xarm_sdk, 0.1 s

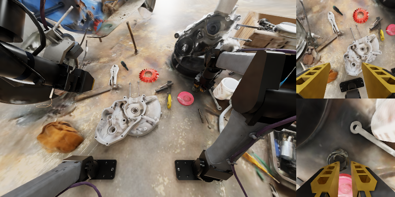R 420 -337 41, 15 -16 -98, -79 -61 -2, 21. L 259 207 293, 45 -12 -89, -26 -97 0, 67. Camera 53 -19 531, 51 1 -86, 0 -100 -1
right.set_servo_cartesian([420.3, -337.4, 41.4, -178.8, -12.8, -52.6])
right.set_gripper_position(190)
left.set_servo_cartesian([259.1, 206.8, 292.7, 179.7, -27.7, -14.9])
left.set_gripper_position(613)

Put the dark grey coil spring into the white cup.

right.set_servo_cartesian([419.5, -340.6, 27.2, -179.6, -11.7, -52.5])
right.set_gripper_position(201)
left.set_gripper_position(617)
